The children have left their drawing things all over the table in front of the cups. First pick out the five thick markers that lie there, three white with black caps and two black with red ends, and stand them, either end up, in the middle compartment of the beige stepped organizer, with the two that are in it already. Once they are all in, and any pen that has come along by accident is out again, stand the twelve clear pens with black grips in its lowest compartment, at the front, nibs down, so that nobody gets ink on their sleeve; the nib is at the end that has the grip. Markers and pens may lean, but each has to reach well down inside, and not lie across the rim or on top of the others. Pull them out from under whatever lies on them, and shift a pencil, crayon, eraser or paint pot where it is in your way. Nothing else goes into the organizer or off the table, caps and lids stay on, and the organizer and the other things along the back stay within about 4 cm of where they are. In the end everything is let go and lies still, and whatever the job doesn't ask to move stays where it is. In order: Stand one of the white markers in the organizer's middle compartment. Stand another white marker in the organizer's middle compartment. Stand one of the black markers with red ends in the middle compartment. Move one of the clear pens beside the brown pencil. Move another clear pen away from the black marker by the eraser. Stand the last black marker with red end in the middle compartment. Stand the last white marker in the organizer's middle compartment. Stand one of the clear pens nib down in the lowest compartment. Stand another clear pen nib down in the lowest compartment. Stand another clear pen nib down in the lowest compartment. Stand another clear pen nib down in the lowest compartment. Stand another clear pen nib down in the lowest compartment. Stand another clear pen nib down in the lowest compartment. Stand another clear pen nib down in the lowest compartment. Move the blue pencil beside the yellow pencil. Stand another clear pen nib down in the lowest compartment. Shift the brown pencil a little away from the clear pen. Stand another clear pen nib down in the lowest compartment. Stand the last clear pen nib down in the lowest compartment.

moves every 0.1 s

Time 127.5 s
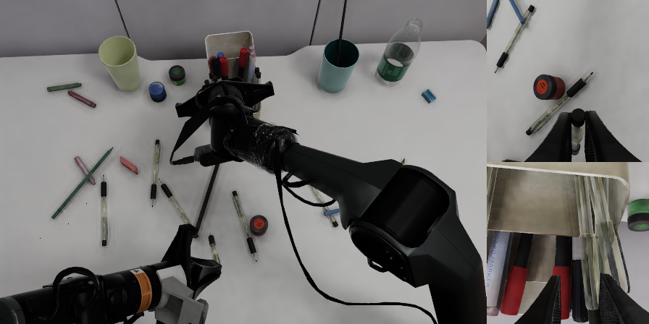C567 R490677367490568573403509479020 L489677285565569531476558422008

L502485503496493490493
L503485502497494490493
L503486502497494491493
L503489501498496493493
L502491501498497494493
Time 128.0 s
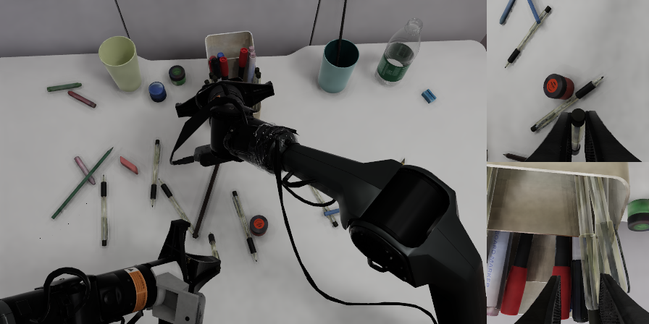C567 R490677367490568573403509479020 L489675286567566533485556419008

L502492500499498495493
L503493500499498495493
L503493499500499496493
L502493500500499496493
L502494499500499496493
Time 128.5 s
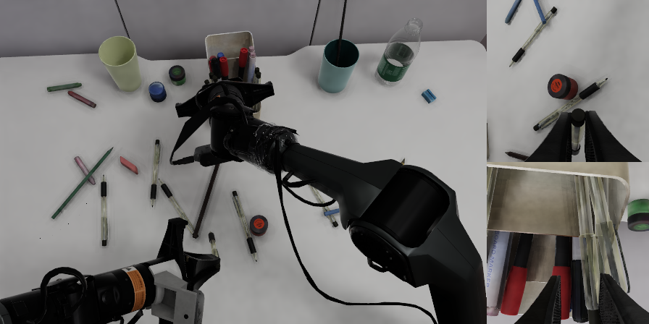C567 R490677367490568573403509479020 L489673287568564534488556418008

L502497499
L501498499
L501499499
hold
hold
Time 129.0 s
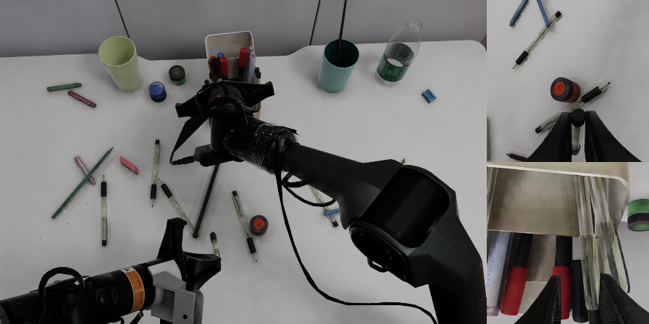C567 R490677367490568573403509479020 L490673287569563535490556418008

hold
hold
hold
R501492495501499501500
R501484490
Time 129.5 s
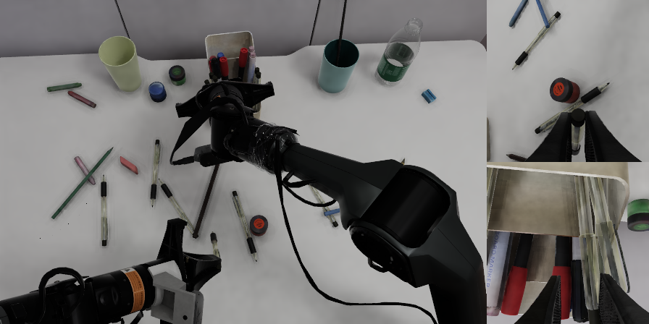C567 R490676367490568573403509479020 L490673287570563535490556418008

R503473482502498502500
R504465477503497503500
R504463472503497503500
R513473470499501505500
R522484468496505507500
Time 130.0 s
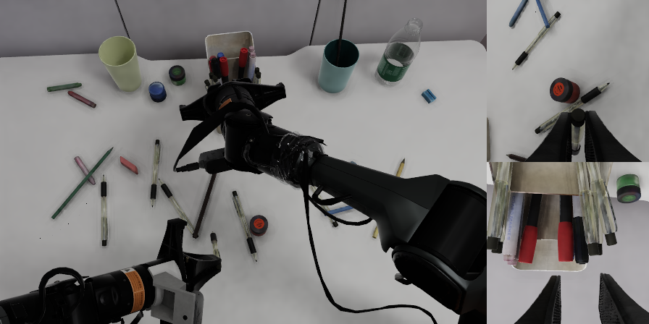C567 R494664358486566574403503478020 L490673287570563535490556418008

R530492467494509508500
R522497475495507506500
R524501477494508505500
R529505475493510505500
R535507472492512506500
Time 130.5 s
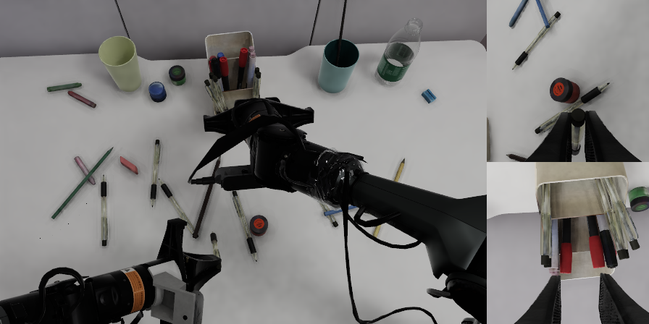C567 R504663348487571570401493489020 L490673287570563535490556418008

R538510473492514506500
R540512474492515505500
R540514477492515504500
R541515477491516504500 L501495504500499499493
R541517477491517504500 L501491508501498498493
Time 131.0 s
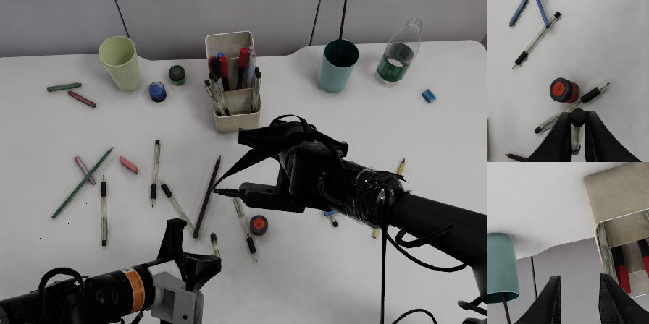C567 R518667339494577563402485509020 L490672286570563535490556418008

R538516479492516503500 L502488510502498497493
R537517479492517503500 L504479519504496495493
R539518478492518503500 L506470527504493493493
R534516481493516502500 L506470526504493493493
R532516481493516502500 L506470529504492494493
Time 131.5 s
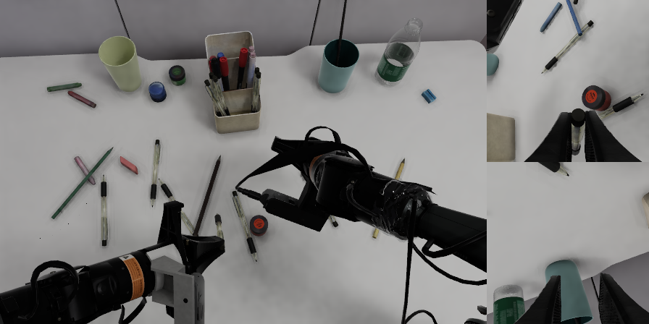C567 R531674332502583555407482532020 L492665293572556541499560420008

R532516482493517502500 L505470533503491495493
R529515484494516502500 L504473531502491496493
R528515484494517502500 L504475533501490496493
R527514484494518502500 L504476536501490497493
R524513485494516502500 L504480533500491498493
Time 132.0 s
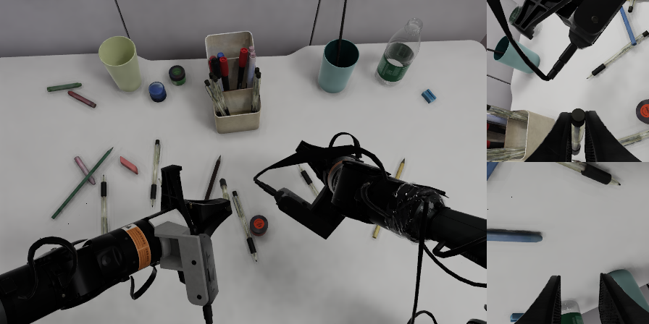C567 R541679327510588547417481553020 L494654305571549551512563423008

R523512485494517502500 L503481535499490498493
R523513485494518503500 L504481538498489497493
R521511486495516502500 L503483535498490498493
R520511486495517502500 L504483537498490498493
R520511486495518502500 L504483540498489498493
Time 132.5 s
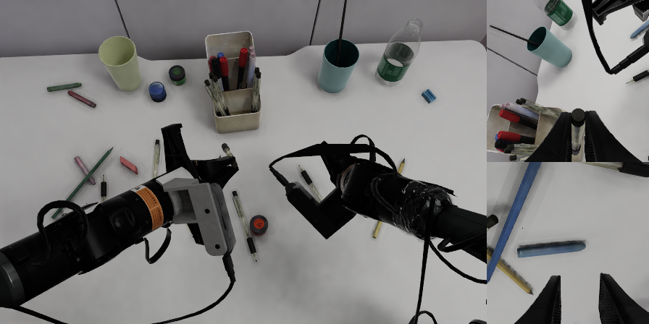C567 R547683324515591539432481570020 L496646318566546559525560424008

R518510487496517502500 L503486536498490499493
R518511487495518502500 L503486537497490498493
R518512487495519502500 L503486540496489497493
R516511488495516501500 L502489534496490498493
R516512487495518502500 L502489535495490497493
